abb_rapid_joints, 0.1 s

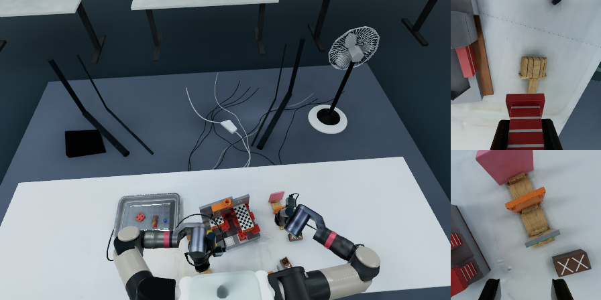R joints -24 -77 18 -125 -53 70 -26, 342 -317 167, 34 0 -94, -23 -97 -8, 46. L joints -72 49 -71 -126 68 91 71, 187 99 124, -16 5 -99, -96 -26 14, 26. Camera -96 -14 1426, 57 -3 -82, -8 -100 -2
T_ROB_R: MoveAbsJ [-24.4,-77.2,18.2,-125.2,-52.6,70.3,-25.5], vmax, fine, tool0;
T_ROB_R: g_MoveTo 45.8;
T_ROB_L: MoveAbsJ [-71.8,48.6,-71.0,-125.8,67.6,91.3,71.1], vmax, fine, tool0;
T_ROB_L: g_MoveTo 25.9;

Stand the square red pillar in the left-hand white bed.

T_ROB_R: g_MoveTo 46.1;
T_ROB_L: MoveAbsJ [-81.8,43.3,-73.1,-123.7,70.3,92.8,83.5], vmax, fine, tool0;
T_ROB_L: g_MoveTo 0.0;
